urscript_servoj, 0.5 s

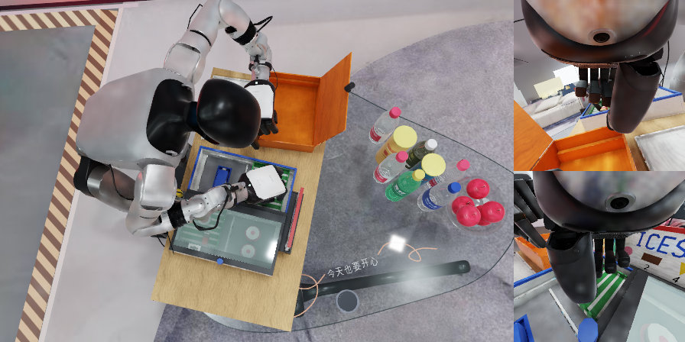R joints -27 -23 11 -32 -88 -10 30, 215 -15 220, -2 9 -100, 78 63 4, 29, tips 6 92 209, -10 168 199, -14 78 131, -32 79 122, -52 87 115. L joints -48 81 -46 12 82 -19 78, 181 111 271, -7 -34 -94, 15 93 -34, 41, tips -56 -89 194, -71 -179 185, -50 -79 119, -66 -79 108, -83 -83 96. Camera 234 -315 1457, -4 27 -96, 99 16 0
servoj([-0.4702, -0.4088, 0.1954, -0.5555, -1.5285, -0.1813, 0.5197]) # right
rq_move(186) # right
set_thumb([0.006, 0.092, 0.209]) # right
set_index([-0.010, 0.168, 0.199]) # right
set_middle([-0.014, 0.078, 0.131]) # right
set_ring([-0.032, 0.079, 0.122]) # right
set_little([-0.052, 0.087, 0.115]) # right
servoj([-0.8390, 1.4148, -0.7970, 0.2121, 1.4241, -0.3366, 1.3593]) # left
rq_move(156) # left
set_thumb([-0.056, -0.089, 0.194]) # left
set_index([-0.071, -0.179, 0.185]) # left
set_middle([-0.050, -0.079, 0.119]) # left
set_ring([-0.066, -0.079, 0.108]) # left
set_little([-0.083, -0.083, 0.096]) # left

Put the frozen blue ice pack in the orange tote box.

servoj([-0.4563, -0.5328, 0.1219, -0.7856, -1.4034, -0.2390, 0.6692]) # right
rq_move(166) # right
set_thumb([0.006, 0.093, 0.209]) # right
set_little([-0.051, 0.087, 0.115]) # right
servoj([-0.8723, 1.4275, -0.8007, 0.1480, 1.4403, -0.3757, 1.3074]) # left
rq_move(138) # left
set_index([-0.071, -0.178, 0.185]) # left
